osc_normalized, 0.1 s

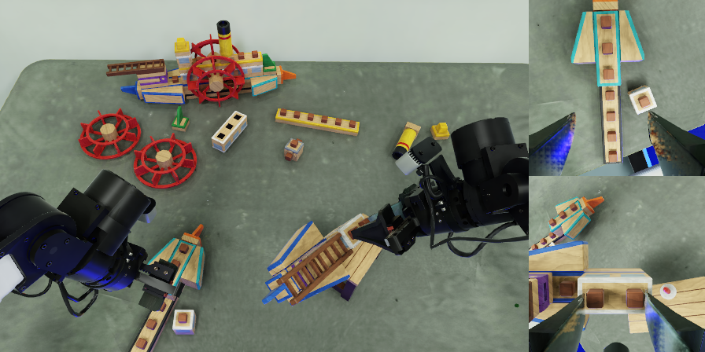R 286 -153 198, 18 67 -72, 67 -62 -41, 45. L 225 163 148, 21 -11 -97, -37 -93 3, 57. Camera 5 -8 708, 58 0 -81, 1 -100 0

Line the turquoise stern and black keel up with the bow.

[-0.009, -0.005, 0.000, 0.009, -0.006, -0.002, 1.00, 0.004, 0.001, -0.014, 0.000, 0.000, 0.000, -0.31]
